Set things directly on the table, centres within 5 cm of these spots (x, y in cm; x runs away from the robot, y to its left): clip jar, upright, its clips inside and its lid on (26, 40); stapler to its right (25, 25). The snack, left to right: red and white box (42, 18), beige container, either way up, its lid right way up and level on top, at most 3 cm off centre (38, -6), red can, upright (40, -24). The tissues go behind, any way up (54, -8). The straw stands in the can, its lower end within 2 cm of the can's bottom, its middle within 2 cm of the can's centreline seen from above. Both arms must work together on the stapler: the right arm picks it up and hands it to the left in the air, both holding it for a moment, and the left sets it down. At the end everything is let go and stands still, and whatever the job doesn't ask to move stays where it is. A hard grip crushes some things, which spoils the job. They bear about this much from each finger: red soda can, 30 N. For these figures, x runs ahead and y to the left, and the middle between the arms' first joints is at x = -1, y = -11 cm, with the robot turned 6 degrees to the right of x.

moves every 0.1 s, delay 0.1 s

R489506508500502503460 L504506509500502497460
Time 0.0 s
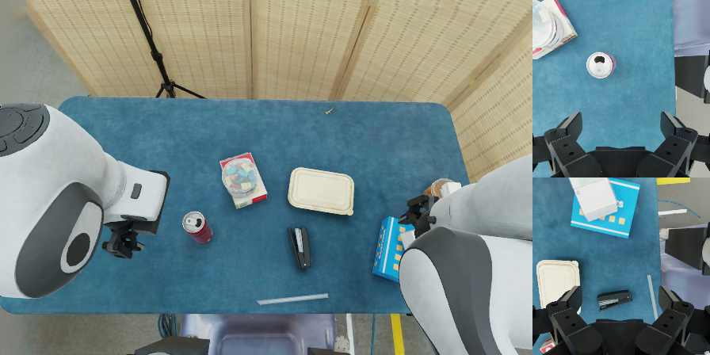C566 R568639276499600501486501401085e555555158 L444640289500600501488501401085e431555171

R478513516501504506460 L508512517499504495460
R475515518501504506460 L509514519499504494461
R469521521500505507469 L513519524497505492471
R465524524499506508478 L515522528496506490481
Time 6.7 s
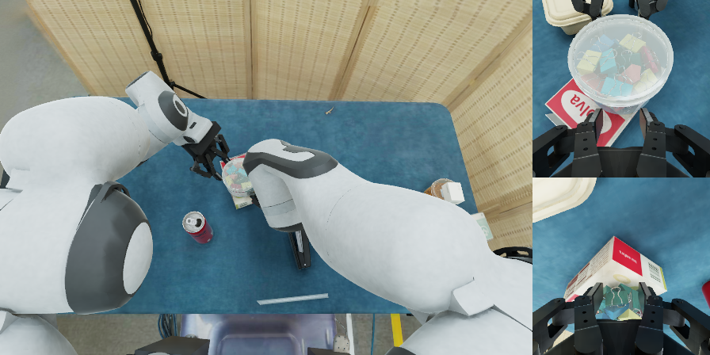C566 R498696329452582529450502413041e544562240 L474695342551581471450501414041e444572265

R481486509 L518485486
R481476509 L518475486
R480464508499500503500 L518464485
R480453506499500503500 L517455484
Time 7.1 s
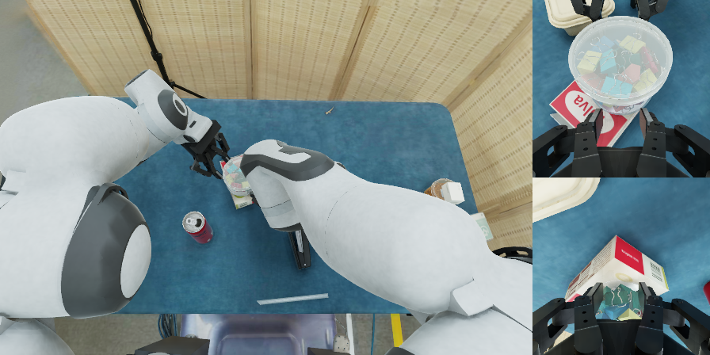C566 R498695330453583529450502413041e544562239 L474693343551582473450502413041e444571264

R480457503499500504500 L517462481
R479465499499499504500 L516473477496500501500
R479475496498499505500 L516486475495500501500
R479482496498498504500 L516496474495500501500
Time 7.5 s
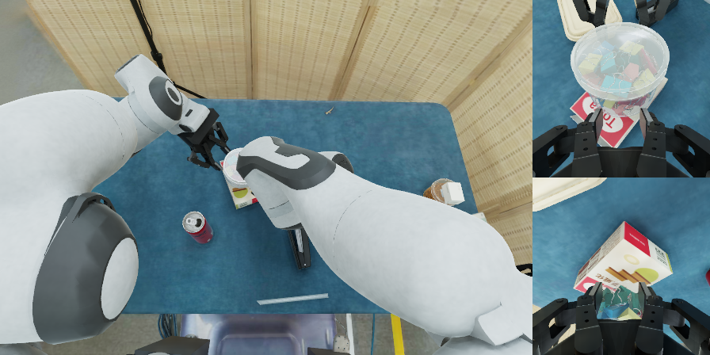C566 R498688332454583531449503414041e545560236 L474683345551582476451505413041e443567260

R479485497497498504500 L516500475495501502500
R479485498498498505500 L516499477495501502500
R480484499498499505500 L516498478495501502500
R480483500498499505500 L516498479495501502500
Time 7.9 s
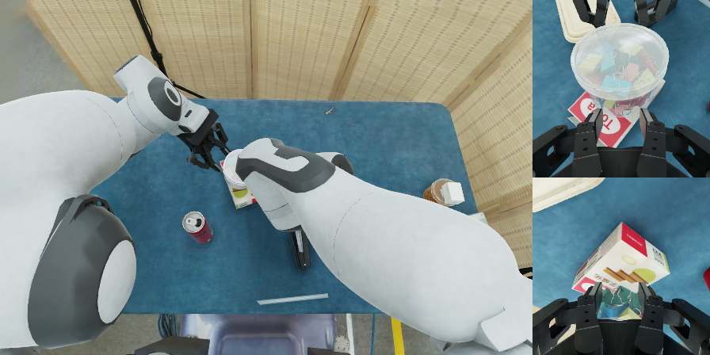C566 R498688331454584530449503414041e545559235 L474683344551582476451505413041e443566259

R480483500498499505500 L516498479495501502500
R469472494498496505500 L505487472495498502500
R459461488498493505500 L495476465495495501500
R446446481498489505500 L481461455495492501500
R451450482498491505500 L486464457496493501500
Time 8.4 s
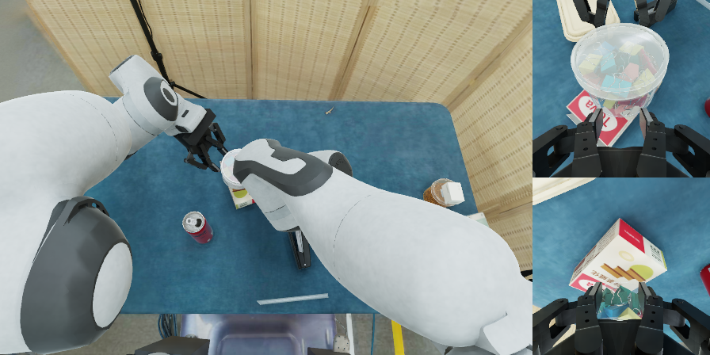C566 R495686331453584529451503413041e545558234 L471681343552582476453504412041e442565257

R446443476498490505500 L482457452496492501500
R443442471498488504500 L479456447496490501500
R453453475497490503500 L489468453495492501500
R448451472497489503500 L484466449495491500500
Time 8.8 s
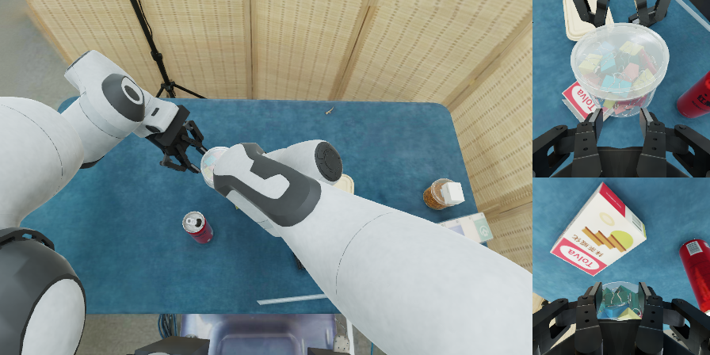C566 R484675327450583525460503409041e545555227 L459670337553583482462504408041e437557247

R448458471497489503500 L485473449495491500500
R445462469497488503500 L483477449495491500500
R444465469497488502500 L482480449496490500500
R453471474497491502500 L492486457496492500500
